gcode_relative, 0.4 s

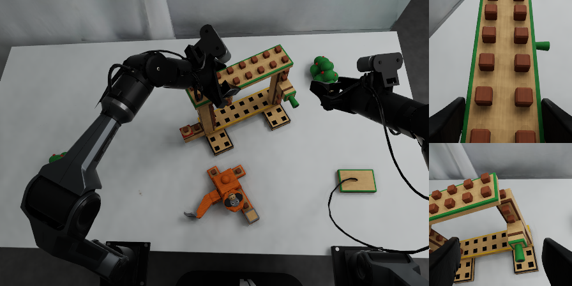R 351 -193 304, 69 51 -51, 35 -86 -38, 71. L 396 23 269, 33 -62 -71, -89 -46 -1, 63. Camera -2 -2 869, 37 8 -93, 2 -100 -8

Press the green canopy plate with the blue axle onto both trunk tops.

T1 G91 G1 X0.0 Y0.0 Z0.0 A0.0 B0.0 C0.0 S70.2
T2 G91 G1 X1.4 Y-4.9 Z-10.8 A0.2 B0.3 C-0.6 S21.7
